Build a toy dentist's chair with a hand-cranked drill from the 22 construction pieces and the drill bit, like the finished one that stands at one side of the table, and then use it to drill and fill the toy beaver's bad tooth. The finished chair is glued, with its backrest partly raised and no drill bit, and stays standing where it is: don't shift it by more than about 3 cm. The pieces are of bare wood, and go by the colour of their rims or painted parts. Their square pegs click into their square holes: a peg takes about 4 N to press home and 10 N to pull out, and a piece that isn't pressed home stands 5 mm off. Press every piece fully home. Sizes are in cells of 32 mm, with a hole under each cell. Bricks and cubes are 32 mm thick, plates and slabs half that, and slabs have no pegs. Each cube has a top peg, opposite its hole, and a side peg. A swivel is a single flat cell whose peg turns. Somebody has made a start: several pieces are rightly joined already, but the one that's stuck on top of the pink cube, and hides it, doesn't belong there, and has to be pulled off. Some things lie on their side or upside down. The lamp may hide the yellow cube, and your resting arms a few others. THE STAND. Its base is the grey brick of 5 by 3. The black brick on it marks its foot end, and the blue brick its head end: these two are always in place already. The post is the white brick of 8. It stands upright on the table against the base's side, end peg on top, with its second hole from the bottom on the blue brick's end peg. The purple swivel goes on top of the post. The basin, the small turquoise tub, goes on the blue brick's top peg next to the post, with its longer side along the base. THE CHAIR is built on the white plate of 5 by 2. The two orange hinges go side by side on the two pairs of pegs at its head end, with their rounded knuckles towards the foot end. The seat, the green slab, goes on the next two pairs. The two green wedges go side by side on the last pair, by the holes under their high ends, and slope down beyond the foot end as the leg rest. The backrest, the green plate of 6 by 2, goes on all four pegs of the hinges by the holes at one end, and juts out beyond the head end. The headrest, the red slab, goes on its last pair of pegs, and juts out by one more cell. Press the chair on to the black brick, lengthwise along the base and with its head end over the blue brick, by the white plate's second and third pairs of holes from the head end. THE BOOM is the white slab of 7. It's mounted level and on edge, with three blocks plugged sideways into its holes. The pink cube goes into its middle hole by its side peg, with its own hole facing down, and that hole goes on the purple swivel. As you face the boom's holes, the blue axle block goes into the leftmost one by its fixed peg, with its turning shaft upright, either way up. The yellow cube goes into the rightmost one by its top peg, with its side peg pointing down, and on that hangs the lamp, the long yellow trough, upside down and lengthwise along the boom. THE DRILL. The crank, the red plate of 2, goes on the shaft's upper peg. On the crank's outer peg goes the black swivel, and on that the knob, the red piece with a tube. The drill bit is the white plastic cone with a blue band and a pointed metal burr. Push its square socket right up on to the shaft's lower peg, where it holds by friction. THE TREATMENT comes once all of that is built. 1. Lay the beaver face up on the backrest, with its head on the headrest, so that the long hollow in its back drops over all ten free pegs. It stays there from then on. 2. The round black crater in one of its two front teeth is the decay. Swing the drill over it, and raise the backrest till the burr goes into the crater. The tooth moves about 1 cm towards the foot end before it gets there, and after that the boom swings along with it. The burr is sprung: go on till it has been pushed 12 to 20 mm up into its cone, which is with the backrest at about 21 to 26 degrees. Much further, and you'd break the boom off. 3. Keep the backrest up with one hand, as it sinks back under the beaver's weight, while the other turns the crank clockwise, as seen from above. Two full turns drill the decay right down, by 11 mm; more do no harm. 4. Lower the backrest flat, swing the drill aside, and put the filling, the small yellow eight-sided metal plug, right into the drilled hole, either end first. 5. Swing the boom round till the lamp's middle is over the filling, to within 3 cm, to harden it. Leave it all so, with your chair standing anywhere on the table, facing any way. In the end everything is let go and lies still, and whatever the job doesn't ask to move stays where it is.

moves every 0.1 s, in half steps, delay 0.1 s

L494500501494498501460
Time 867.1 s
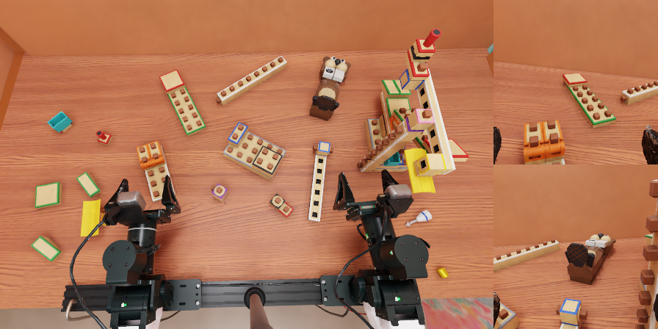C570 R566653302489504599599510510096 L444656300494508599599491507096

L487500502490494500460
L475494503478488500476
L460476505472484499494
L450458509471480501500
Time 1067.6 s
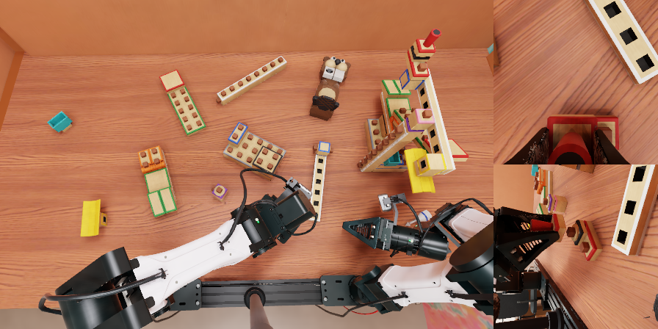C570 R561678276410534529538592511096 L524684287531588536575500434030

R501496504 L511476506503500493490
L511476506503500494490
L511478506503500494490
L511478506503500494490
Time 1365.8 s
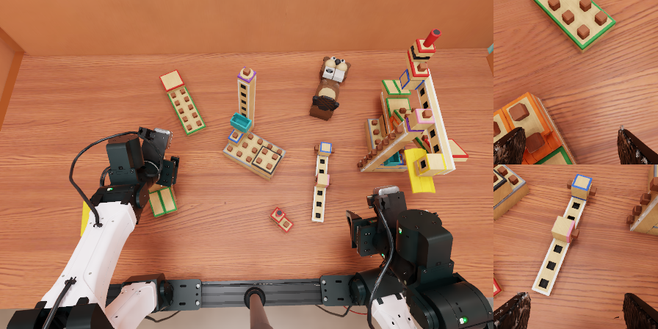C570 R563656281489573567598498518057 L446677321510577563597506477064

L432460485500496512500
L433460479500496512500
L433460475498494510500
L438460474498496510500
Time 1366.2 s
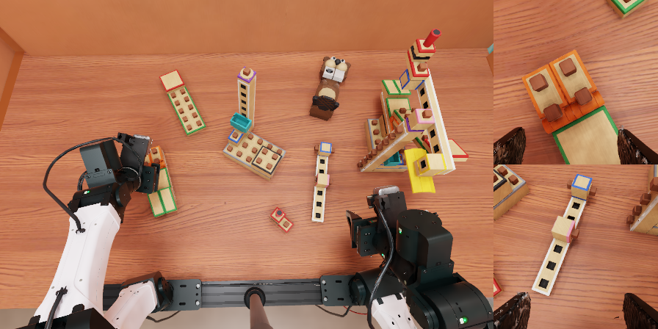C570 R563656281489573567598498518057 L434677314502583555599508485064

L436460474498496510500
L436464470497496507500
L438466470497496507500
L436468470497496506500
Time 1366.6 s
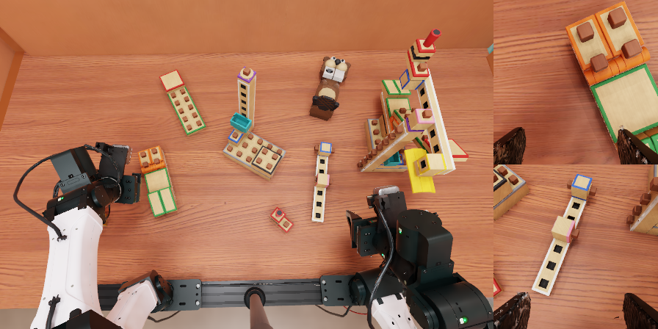C570 R563656281489573567598498518057 L423677305497589546599507493064

L435470467495494505500
L437474468493494503500
L440480464492496500500
L438482460490496498500
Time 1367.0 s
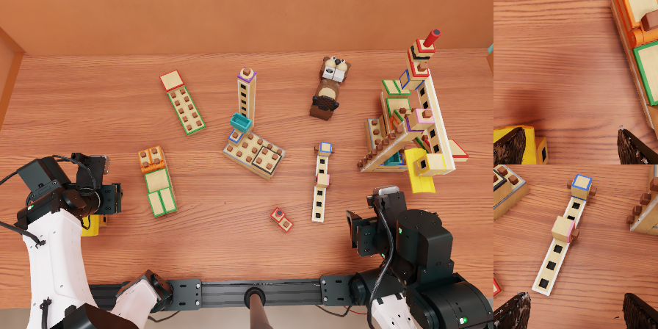C570 R563656281489573567598498518057 L413676295494593537600506502064

L445482465494498501500
L453480471496498499500
L462480473498500500500
L464480477498500500500
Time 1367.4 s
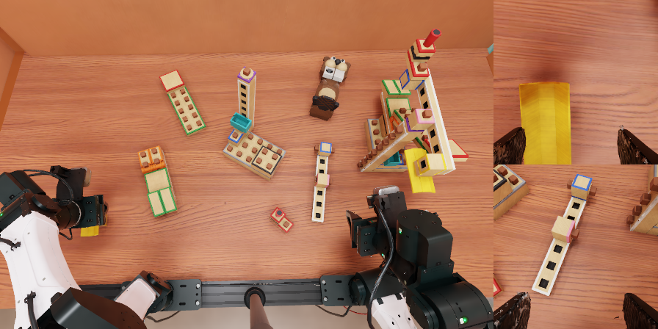C570 R563656281489573567598498518057 L405677286496596528600502509064

L473480491
L476482496504504501500
L481484494504504501500
L481486494502502500500
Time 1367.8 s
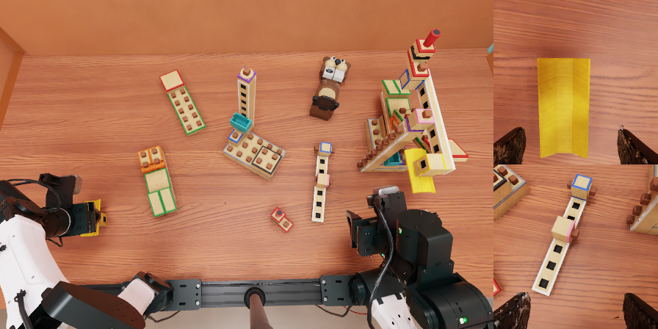C570 R563656281489573567598498518057 L402677281497597524599500512064

L484484501
L484490507506504503500
L486494510506504503500
L486498512506504503500
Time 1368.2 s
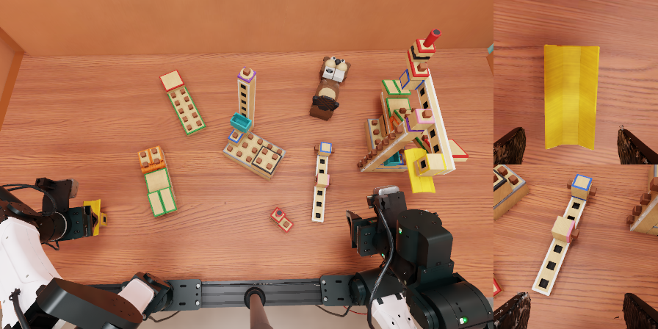C570 R563656281489573567598498518057 L401678279499597523599498513064

L488498512506504503500
L492498513506504503500
L494496511506504503500
L496496509506504503500
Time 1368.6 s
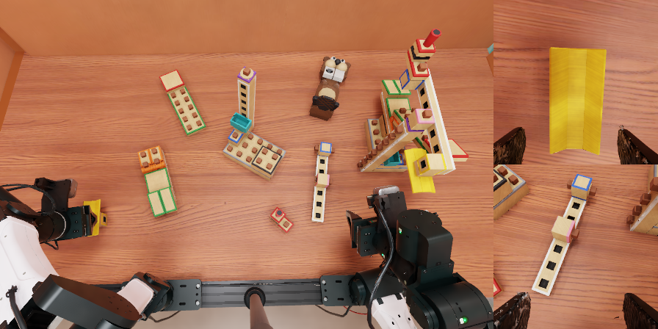C570 R563656281489573567598498518057 L399678280498597523599499513064

L499496508504504501500
L499498508504504501500
L499496508504504501500
L499496508504504501500
L499496508504504501500
L499496508504504501500
L499496508504504501500
L499496508504504501500
L499496506
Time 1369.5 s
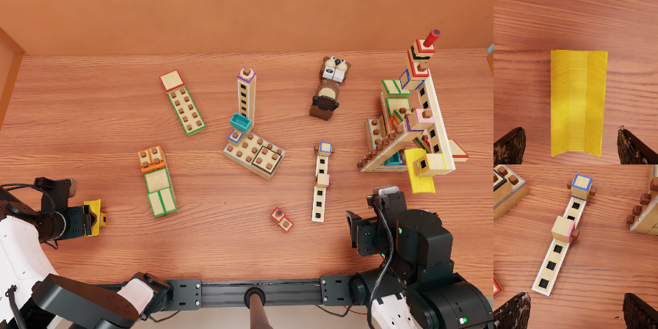C570 R563656281489573567598498518057 L399679280498597524599499513064

L499496506
L497496504
L497496504
L497496504
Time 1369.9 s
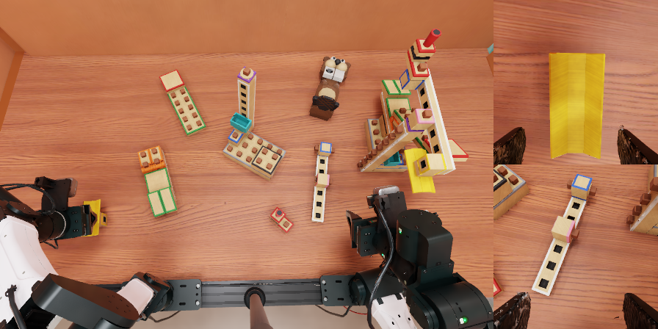C570 R563656281489573567598498518057 L399678281498597525599499512064

L497496504
L497496504
L497496504
L497496504
L498496502
L498496502
L498496502
L498496502
L498496502
L498496502
L508522500500502498517
L515542495499502496517
L529558489494502491509
L536568484490502486500
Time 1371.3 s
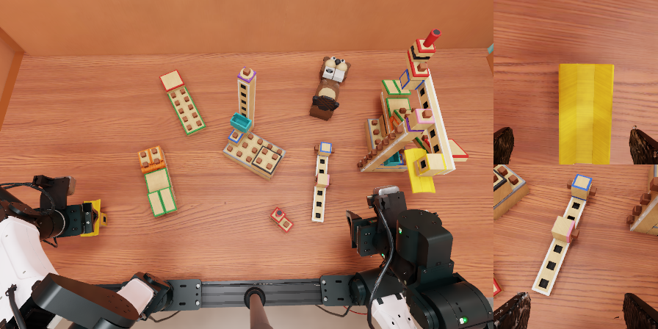C570 R563656281489573567598498518057 L398680282496596527599501511080

L528562491492500488500
L526550493494500491500
L525544495495500493500
L523540496495500493500
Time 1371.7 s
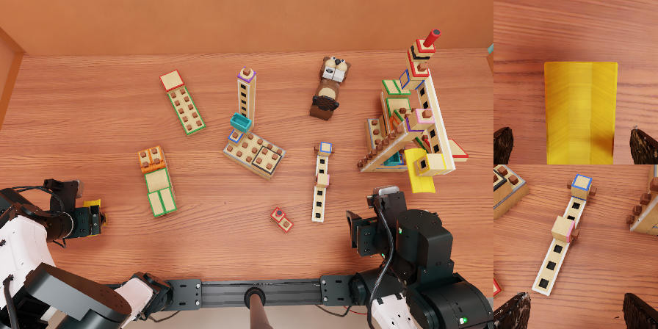C570 R563656281489573567598498518057 L399686282498597526599499511080

L521540496495498493500
L522538494495498493500
L519534495495498493500
L517530497497498495500
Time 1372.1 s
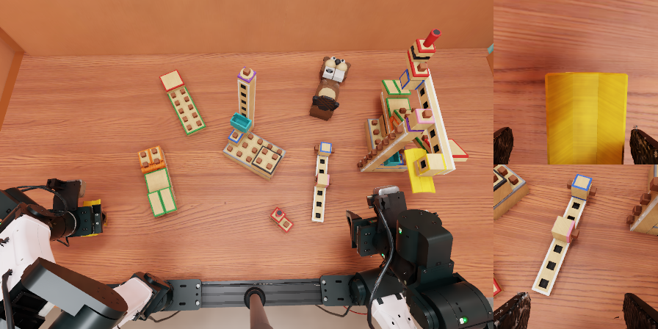C570 R563656281489573567598498518057 L398689283496596527599501510080

L517526495497498495500
L522524492495498493500
L527524489494498491500
L527524489493498493500
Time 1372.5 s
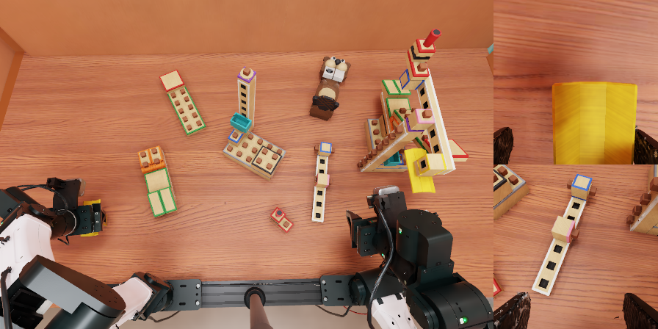C570 R563656281489573567598498518057 L397690285495596528599502510080

L525522488493498493500
L525522488493498493500
L523522486493498493500
L523522486493498493500
L523522486493498493500
L523522486493498493500
L523522486493498493500
L518518489495498495500
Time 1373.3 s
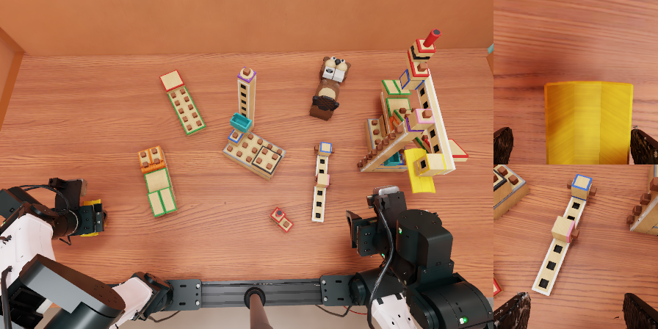C570 R563656281489573567598498518057 L398691284496596527599501510080

L511510494
L505506497
L501502496
L501502496
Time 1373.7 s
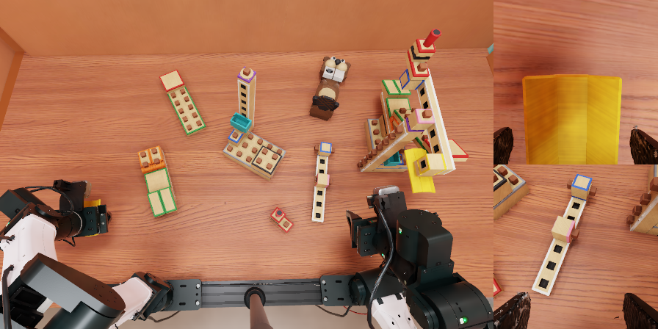C570 R563656281489573567598498518057 L400692283498596526599499511080

L501502496
L501502496
L501502496
L501502496
L501502496
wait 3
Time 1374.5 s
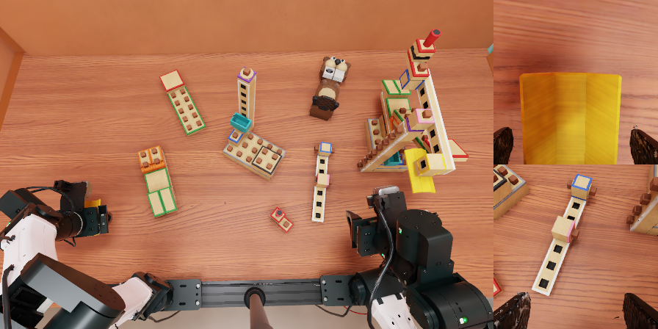C570 R563656281489573567598498518057 L400693283498597526599499511080

L500500500500500500460
L500500500500500500460
L500500500500500500460
L500500500500500500460
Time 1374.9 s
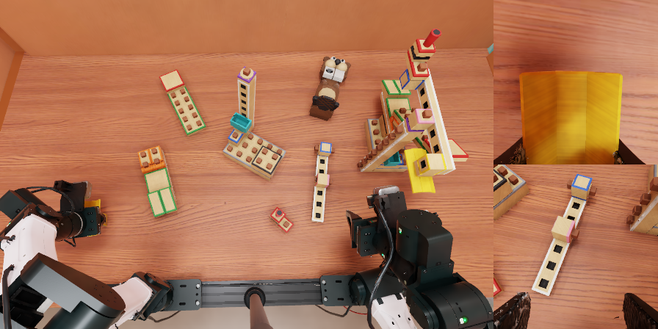C570 R563656281489573567598498518057 L400693283498597526599499511042

L500500500500500500460
L500500500500500500460
L500500500500500500460
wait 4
R495496503499502506494 L497490506502500500490
R491494506496502509494 L492480509506500503490
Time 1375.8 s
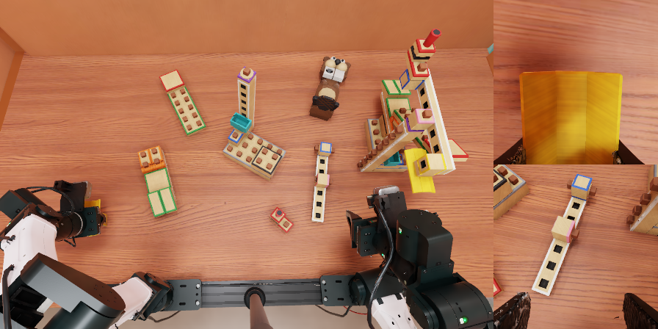C570 R563656281489573567598498518056 L400693283498597526599499511042

R475484516492506521500 L495466513506500503490
R459474523488508532500 L499452516507498503490
R447462531486510542500 L513436537517496507490
R437462531483510548500 L521424559528492511490
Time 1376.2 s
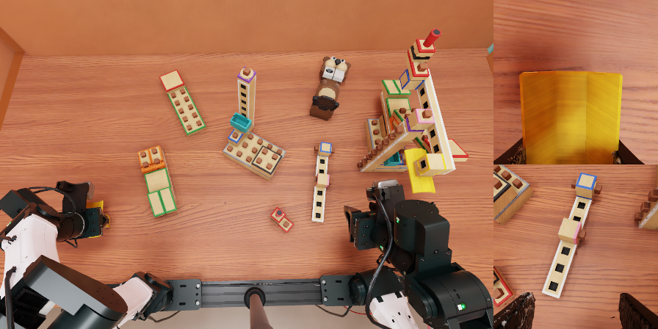C570 R561655284485576563599508514052 L403691282500597524599497511042

R449470521487506536500 L517436550525492509490
R450474517487506534500 L532450547526490501490
R450472519487506534500 L548460548527490495490
R449470523487508534500 L564458551532490494490
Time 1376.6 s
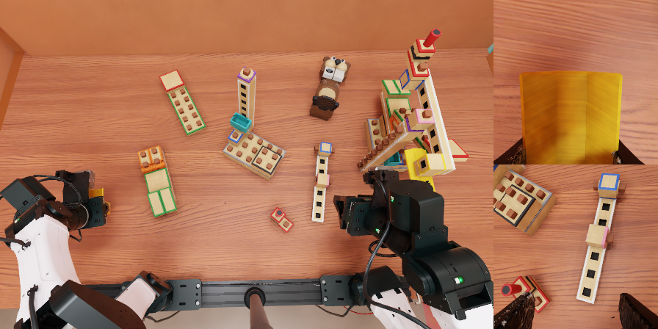C570 R554653288475578558596525508052 L406683290493594535599502514042

R447472523486508534500 L571458546535490488490
R447472523484508534500 L576460541534490484490
R447472523484508534500 L580462539534490480490
R445474522482508533500 L583462536533492476490
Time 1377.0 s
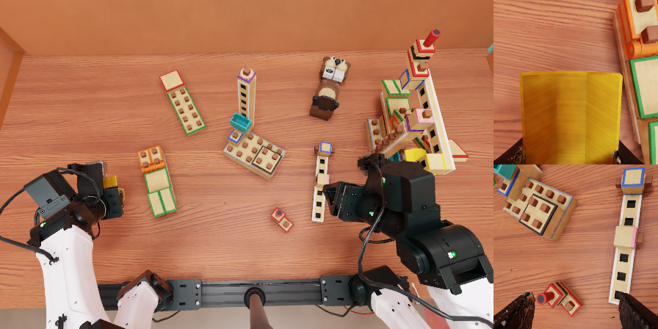C570 R548650292466579552592539500052 L418678297494587549599498516042

R441474521481508535500 L586464530534494472490
R443474522482508533500 L581466525530494471490
R441474521478510532500 L582468530528496469490
R439474523476510532500 L583470536529498465490
